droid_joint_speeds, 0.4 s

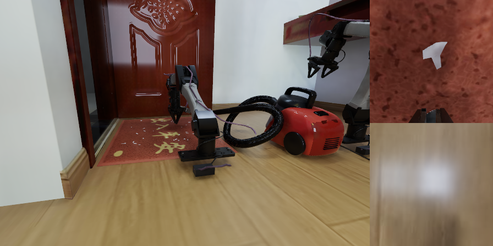R joints -12 74 91 -80 -6 -12, 271 -390 319, 47 1 -89, 2 -100 0, 90. L joints 3 150 138 -81 0 78, 489 373 49, -5 0 -100, -97 -26 4, 5. Camera -569 560 306, 95 -22 -24, -23 -97 0

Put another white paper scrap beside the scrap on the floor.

[0.00, 0.00, 0.00, 0.00, 0.00, 0.00, 0.00, 0.00, 0.00, 0.01, -0.01, -0.02, -0.01, 0.96]
